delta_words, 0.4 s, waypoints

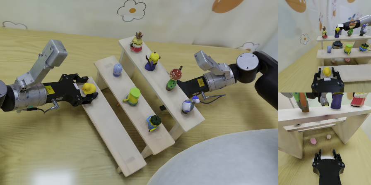R 222 666 447, -85 48 -21, -24 -1 97, 51. L 0 632 428, 77 39 51, 55 0 -83, 49. Camera 701, 18 81 56, 98 -22 0

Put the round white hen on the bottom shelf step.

R right 0 tipaway 0 close 1 L left 18 up 20 near 19 tipnear 1 tipleft 2 close 3
